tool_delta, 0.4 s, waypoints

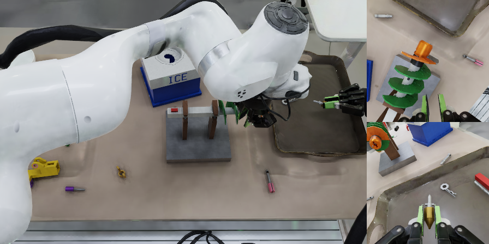R 457 776 530, -89 44 13, 28 29 92, 18. L 165 656 399, 2 100 9, 59 6 -80, 17. Camera 858, 1 86 51, 100 -2 0

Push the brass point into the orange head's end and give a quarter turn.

R531460531536498541482 L500501500500500500499
